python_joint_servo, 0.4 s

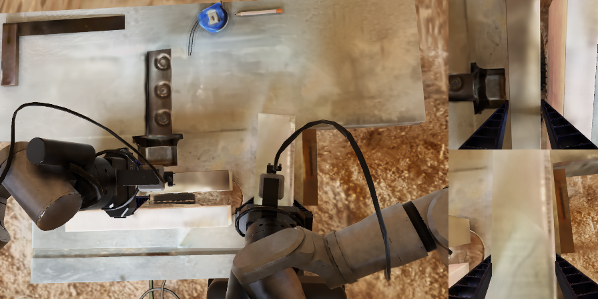R joints -78 -25 94 -117 -38 89 31, 290 -13 22, 46 -2 -89, -5 -100 0, 78. L joints -37 75 -40 -111 85 69 138, 324 239 70, 1 -31 -95, -100 -4 0, 49. Camera 305 -5 873, 11 11 -99, 0 -99 -11
right.servo_j([-1.370, -0.434, 1.634, -2.042, -0.668, 1.555, 0.537])
right.gripper.move(0.078)
left.servo_j([-0.639, 1.312, -0.700, -1.934, 1.483, 1.207, 2.404])
left.gripper.move(0.049)

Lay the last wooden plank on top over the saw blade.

right.servo_j([-1.391, -0.451, 1.608, -2.079, -0.697, 1.577, 0.533])
right.gripper.move(0.060)
left.servo_j([-0.648, 1.335, -0.681, -1.956, 1.507, 1.226, 2.391])
left.gripper.move(0.051)
